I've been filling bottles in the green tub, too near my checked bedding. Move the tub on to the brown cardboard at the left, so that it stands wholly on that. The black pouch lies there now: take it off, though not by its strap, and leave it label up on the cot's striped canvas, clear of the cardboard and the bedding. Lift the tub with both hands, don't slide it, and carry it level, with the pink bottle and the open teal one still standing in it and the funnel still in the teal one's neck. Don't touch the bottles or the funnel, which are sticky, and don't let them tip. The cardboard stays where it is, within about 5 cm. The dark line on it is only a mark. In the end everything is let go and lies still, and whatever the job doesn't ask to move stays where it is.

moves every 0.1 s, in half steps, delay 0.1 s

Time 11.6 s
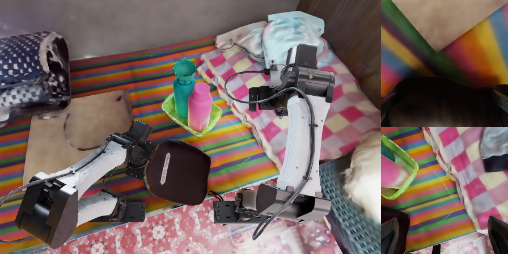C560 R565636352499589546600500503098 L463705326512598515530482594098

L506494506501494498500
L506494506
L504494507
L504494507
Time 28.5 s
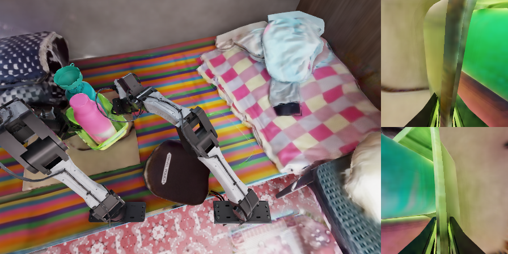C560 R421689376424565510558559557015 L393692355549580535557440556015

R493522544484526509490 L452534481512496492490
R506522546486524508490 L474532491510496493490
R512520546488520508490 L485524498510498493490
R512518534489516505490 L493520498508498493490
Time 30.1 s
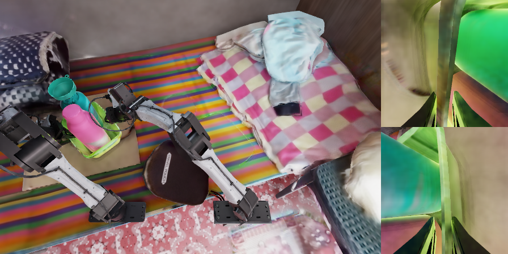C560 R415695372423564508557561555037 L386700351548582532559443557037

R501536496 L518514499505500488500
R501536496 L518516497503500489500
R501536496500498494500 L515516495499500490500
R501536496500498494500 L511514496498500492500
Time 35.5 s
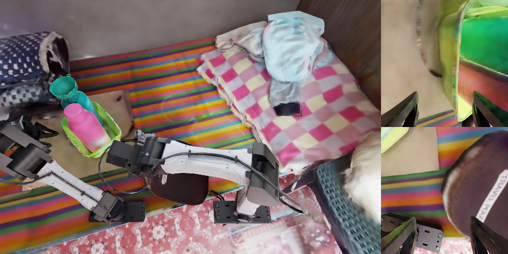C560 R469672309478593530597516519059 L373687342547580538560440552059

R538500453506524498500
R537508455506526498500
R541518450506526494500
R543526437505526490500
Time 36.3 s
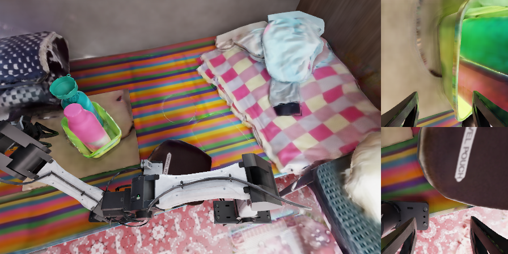C560 R478679288494594534600505504059 L373687342547580539560440552059

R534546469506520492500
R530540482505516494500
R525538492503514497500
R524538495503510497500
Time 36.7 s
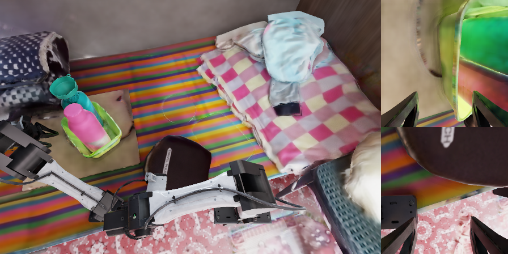C560 R481685283501594535600500498059 L373687342547580539560440552059

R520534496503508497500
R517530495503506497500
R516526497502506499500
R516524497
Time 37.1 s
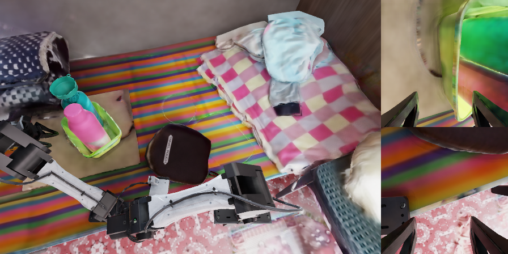C560 R482689282502593536600499496059 L373687342547580539560440552059

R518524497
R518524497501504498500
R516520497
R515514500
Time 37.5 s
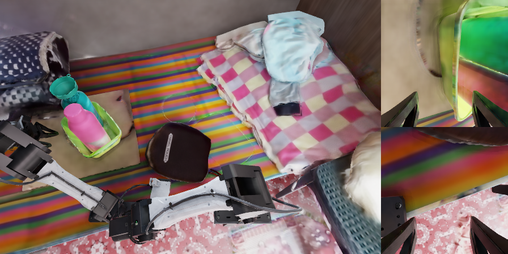C560 R483692282503593536600499495059 L373687342546580539560440552059

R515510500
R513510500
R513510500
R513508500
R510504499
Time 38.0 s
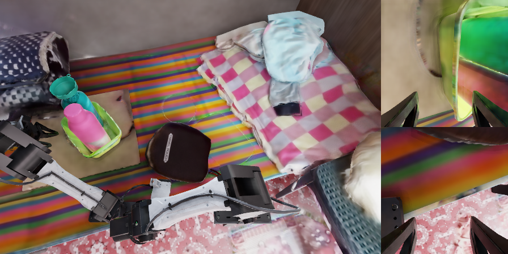C560 R484693282504593536600498495059 L373687342546580539560440552059

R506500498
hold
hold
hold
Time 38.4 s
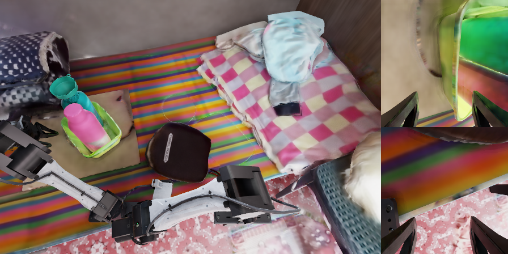C560 R485694282505593536600497494059 L373687342546580539560440552059

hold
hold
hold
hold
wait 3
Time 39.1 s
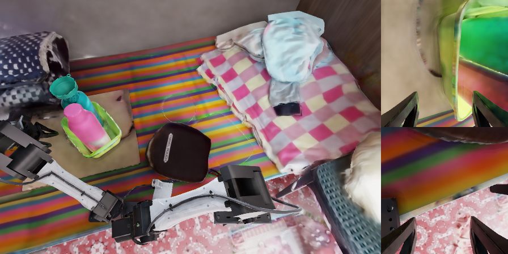C560 R485694282504593536600498494059 L373687342546580539560440552059

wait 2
R497504509500502500500
R495508518498504501500
R488520541492510500500
R484530563487516500500
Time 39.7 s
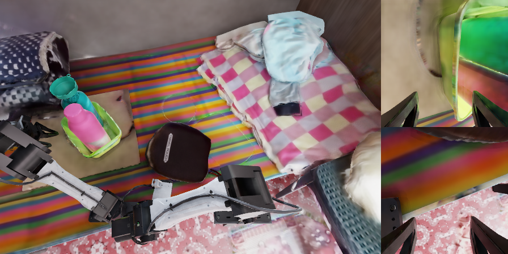C560 R483694283502594535600501491059 L373687342546580539560440552059

R484538578484518496500
R488544577481516493500
R491548561483510491500
R491546561483508491500
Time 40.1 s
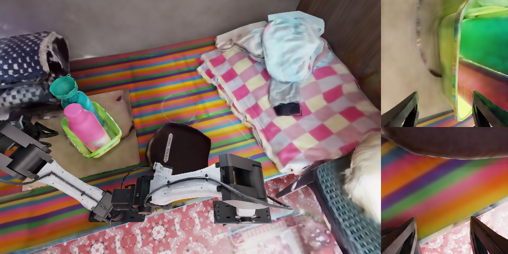C560 R480699297503596527597503478059 L373687342546580539560440552059

R486544565484506495500
R485538561486506496500
R483528562491502497500
R479520563493498498500
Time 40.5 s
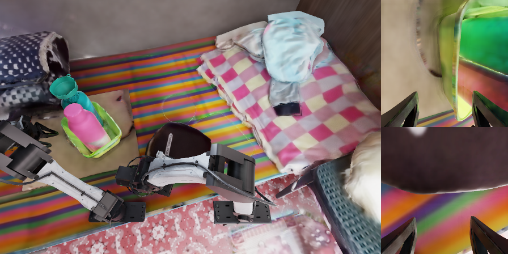C560 R480704306507598521596499472059 L373687342546580539560440552059

R488512562496496499500
R500508556496494499500
R511506555498494499500
R519506561498494499500
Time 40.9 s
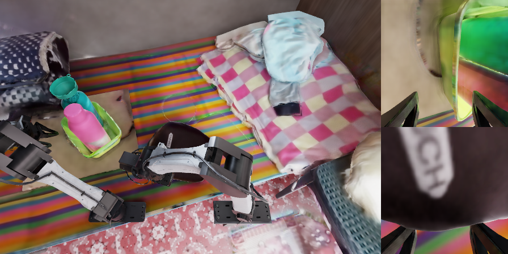C560 R480705315506598519596500472059 L373687342546580539560440552059

R526506563
R531506560501496496500
R526504544501494496500
R521500535501494496500
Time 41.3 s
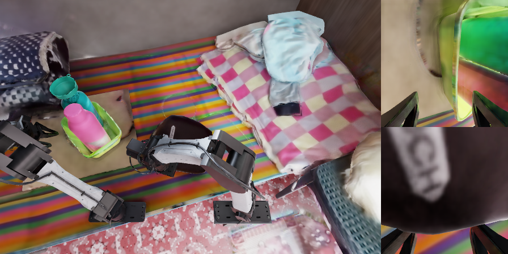C560 R483706323506598518596499472059 L373687342546580539560440552059

R513496515
R506492498
R504474472
R502458451
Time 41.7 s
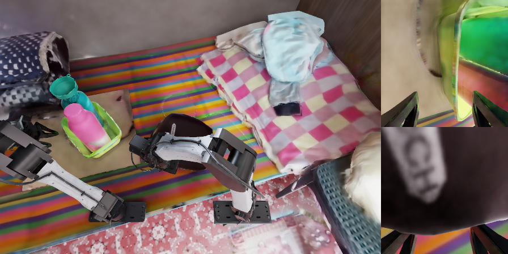C560 R484705323507598518596498473059 L373687342546580539560440552059

R504438444
R507428454
R504436474504506505500
R493446490504506507500
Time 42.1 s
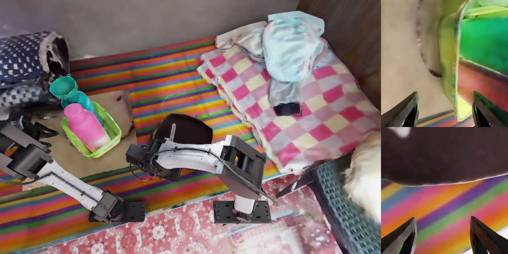C560 R488696313509598517597495476059 L373687342546580539560440552059

R485464500504506507500
R485478505504504505500
R485484507504502505500
R488484508504502505500
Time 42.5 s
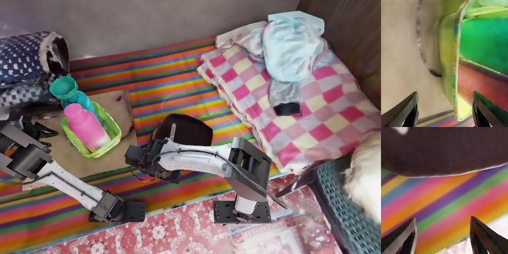C560 R487694312508598517596496474059 L373687342546580539560440552059

R488484508
R488484508
R488486508
R494490506
R497494503
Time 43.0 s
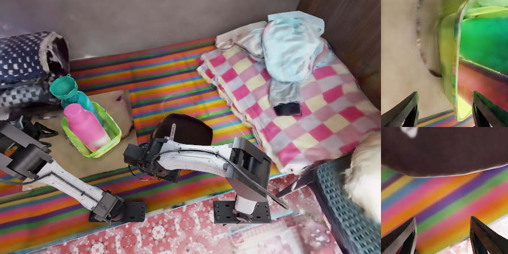C560 R486692313506598518596499473059 L373687342546580539560440552059

hold
hold
hold
hold
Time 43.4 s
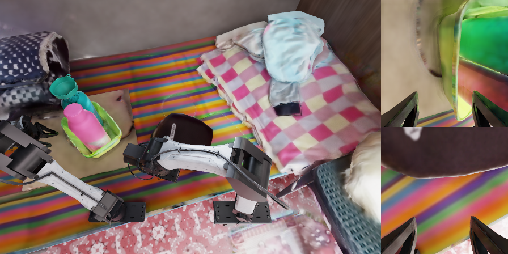C560 R486692313506598519596499473059 L373687342546580539560440552059

hold
hold
hold
hold
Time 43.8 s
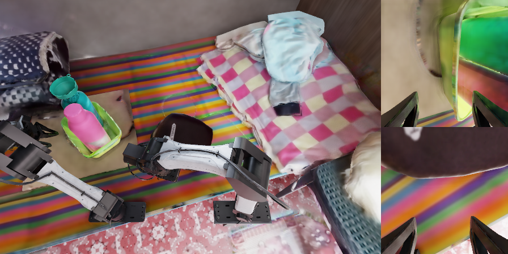C560 R486692313506598519596499473059 L373687342546580539560440552059

hold
hold
hold
hold
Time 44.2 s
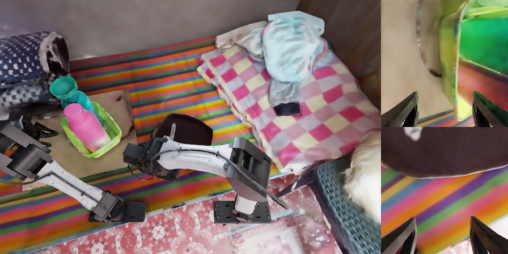C560 R486692313506598519596499473059 L373687342546580539560440552059

hold
hold
hold
hold
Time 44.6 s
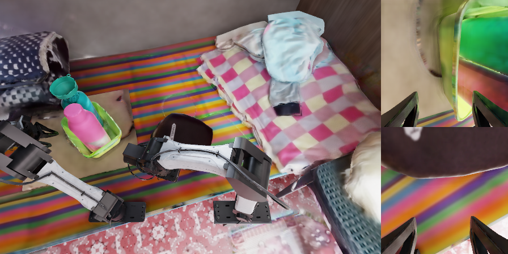C560 R486692313506598519596499473059 L373687342546580539560440552059

done
